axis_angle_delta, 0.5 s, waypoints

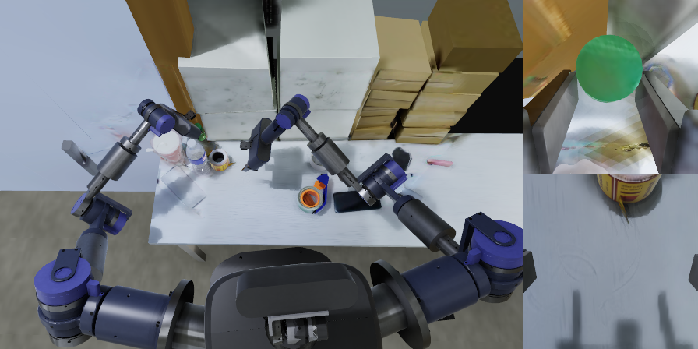R 506 66 112, 9 41 -91, 98 -19 1, 90. L 655 259 96, 28 -29 -92, -70 -71 0, 33. Camera -31 39 1206, 39 -2 -92, -9 -100 -2

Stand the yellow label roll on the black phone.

right position: 3.2 8.6 -1.7; rotation: 0.73 -0.16 -0.66 2.2
left position: 0.0 0.0 0.0; rotation: 0.22 -0.71 -0.67 0.1; gripper: 1.9
